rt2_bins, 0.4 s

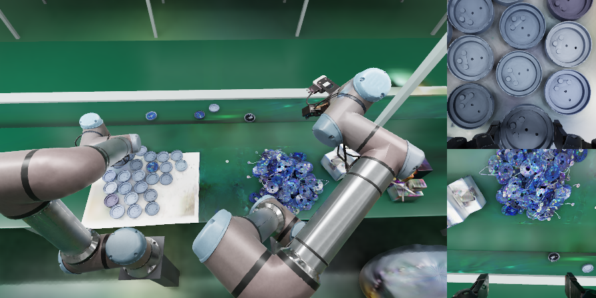R 369 -368 434, 50 -3 -87, 0 100 -3, 88. L 432 485 42, 0 0 -100, -31 95 0, 64. Camera -198 -4 1062, 56 -3 -83, -3 -100 1

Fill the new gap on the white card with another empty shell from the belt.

0 128 128 128 128 128 128 0 128 128 121 128 128 128 116
